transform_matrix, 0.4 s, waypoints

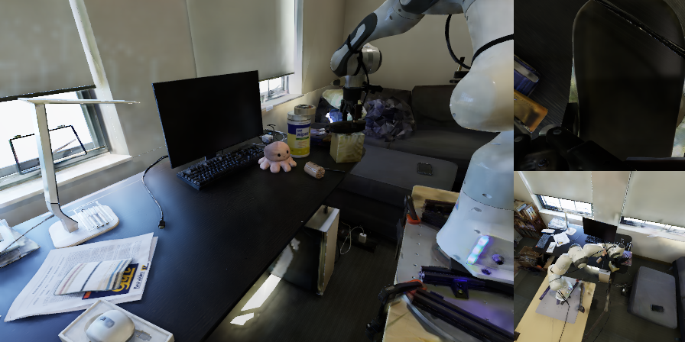R 423 -551 157, -1 2 -100, -65 76 3, 86. Camera 154 625 504, 50 -75 -44, -85 -53 -5
matrix: -0.758 -0.652 -0.014 0.423 -0.652 0.758 0.022 -0.551 -0.004 0.026 -1.000 0.157; gripper: 0.086

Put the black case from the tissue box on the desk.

matrix: -0.771 -0.637 0.002 0.428 -0.637 0.771 0.004 -0.555 -0.004 0.002 -1.000 0.147; gripper: 0.087
